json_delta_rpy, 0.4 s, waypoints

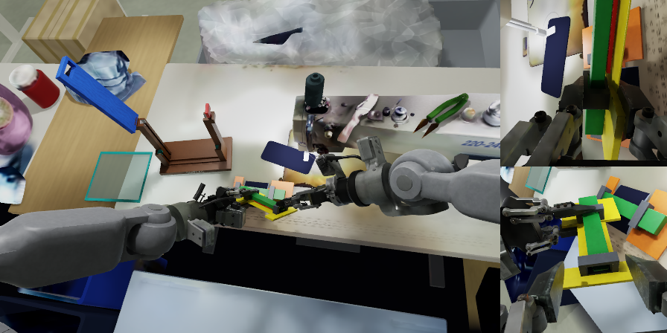R 424 52 142, 7 79 -61, 48 -56 -67, 58. L 458 148 82, 52 -52 -68, -73 14 -67, 25. Camera 154 -2 870, 44 18 -88, 8 -98 -16

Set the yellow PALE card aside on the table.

{"right": {"position": {"x": -7.4, "y": 16.6, "z": -26.9}, "rotation": {"roll": -0.3, "pitch": -0.3, "yaw": -0.2}}, "left": {"position": {"x": -2.1, "y": -1.1, "z": -0.9}, "rotation": {"roll": -0.1, "pitch": 0.3, "yaw": -0.2}, "grip": 0.00}}
